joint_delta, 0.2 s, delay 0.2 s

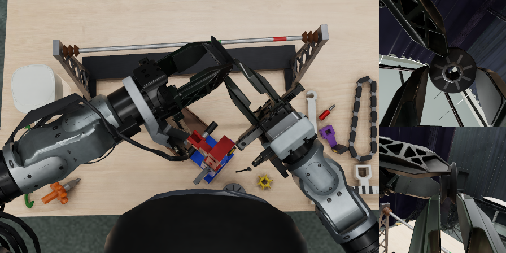R joints -11 -31 26 -21 14 -22 7, 269 -30 326, 68 66 32, 63 -75 20, 14. L joints -51 71 -56 -34 80 8 0, 281 -5 341, 54 -84 -1, 70 46 -54, 45. Camera 109 20 821, 18 0 -98, 2 -100 0

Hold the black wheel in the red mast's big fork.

R497499500500500500508486 L500500500500500501500520
